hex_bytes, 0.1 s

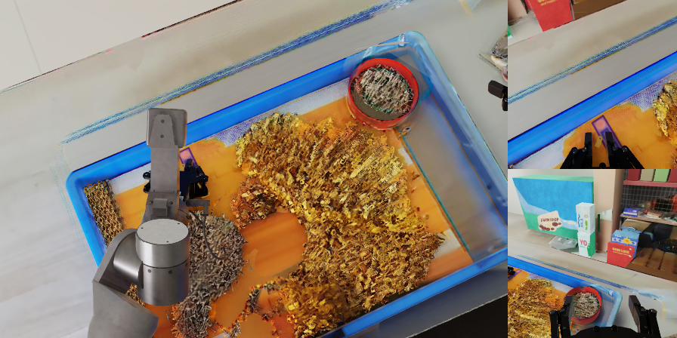R 322 836 438, -74 27 62, 64 2 77, 70. L -106 1036 382, 3 70 71, 100 0 -4, 16. Camera 1091, 0 94 34, 100 0 0

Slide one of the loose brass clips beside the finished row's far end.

8008008008008008000008008008007FA7FB805F6A
